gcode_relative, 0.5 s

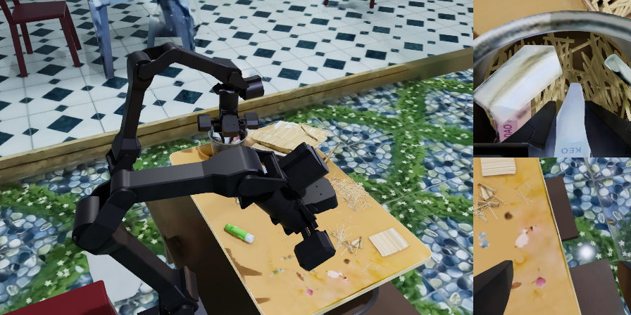R 280 -318 225, 60 -14 -79, -22 -98 0, 60. L 344 262 54, -1 7 -100, -95 30 3, 14. Camera -88 -734 839, 33 71 -62, 91 -42 0

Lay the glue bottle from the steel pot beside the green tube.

T2 G91 G1 X-1.2 Y-16.1 Z67.4 A0.0 B0.0 C0.0 S9.4
